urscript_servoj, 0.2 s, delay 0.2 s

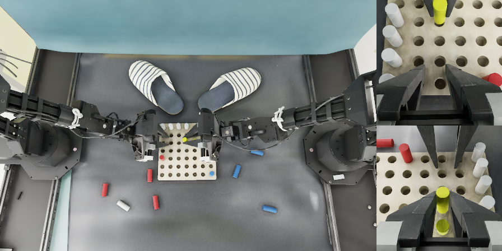R joints -5 15 39 -16 -20 12, 25 17 53, -2 82 -57, 100 2 -1, 11. L joints 6 5 56 12 -17 -8, 28 92 29, 2 -71 -71, -100 -3 1, 22. Camera -156 2 783, 30 2 -95, 2 -100 -1
servoj([-0.0888, 0.2702, 0.6742, -0.2763, -0.3571, 0.2028]) # right
rq_move(210) # right
servoj([0.1061, 0.0846, 0.9860, 0.2064, -0.2967, -0.1465]) # left
rq_move(169) # left

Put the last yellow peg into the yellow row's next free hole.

servoj([-0.0881, 0.3038, 0.6657, -0.2747, -0.3515, 0.1979]) # right
rq_move(255) # right
servoj([0.0996, 0.0923, 0.9897, 0.2031, -0.2864, -0.1469]) # left
rq_move(168) # left
